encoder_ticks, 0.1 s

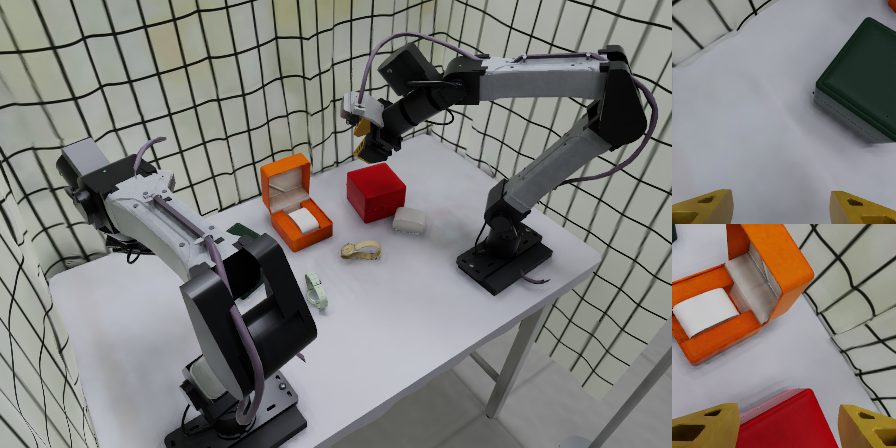R joints 35 61 51 -34 4 -27, 267 -137 211, 63 36 -69, 73 -58 36, 44. L joints 9 58 55 -59 22 41, 246 289 202, 50 -28 -82, -58 -81 -8, 45. Camera -374 388 750, 59 -43 -68, -59 -81 0
2444,2742,2623,1667,2094,1746,44,2152,2707,2677,1380,2294,2516,45

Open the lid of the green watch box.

2492,2766,2583,1755,2099,1679,38,2138,2683,2628,1418,2346,2589,36
